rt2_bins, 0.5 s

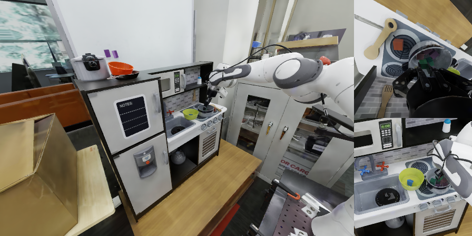R 771 -315 49, 27 18 -95, -39 92 7, 24. Camera 204 456 479, 67 -56 -48, -66 -75 -5

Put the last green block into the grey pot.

0 128 128 128 128 127 128 143
